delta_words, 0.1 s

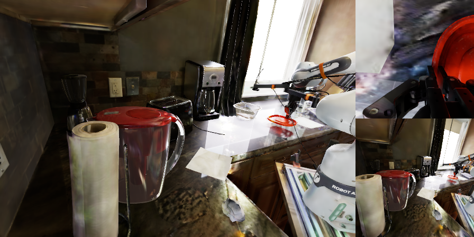R 748 373 1057, 1 100 3, -83 2 -55, 10. Camera 425, 2 37 93, 100 -5 0

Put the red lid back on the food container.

R left 19 up 72 away 3 tipnear 1 close 10
